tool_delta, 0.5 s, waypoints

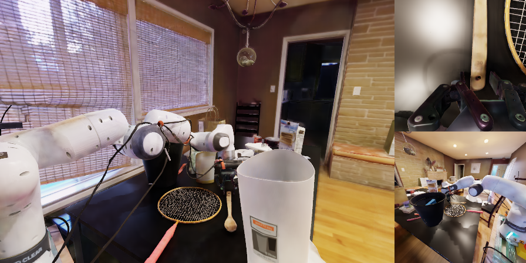R 166 524 924, 8 98 -19, -99 11 13, 46. Camera 539, 0 22 98, 100 -1 0

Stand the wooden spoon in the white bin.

R501498486498498500454
